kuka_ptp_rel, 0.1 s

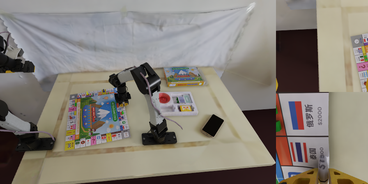R joints 39 110 71 -52 0 29, 258 -142 25, -2 -2 -100, 17 -98 1, 9. L joints 12 76 99 -83 7 11, 275 390 328, 52 0 -85, -1 -100 0, 94. Camera -437 -198 863, 70 -4 -72, -5 -100 1

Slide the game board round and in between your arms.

R: PTP_REL {A1 -0.86, A2 2.81, A3 4.22, A4 -1.86, A5 0.07, A6 -4.21}
R: GRIP(2.2)
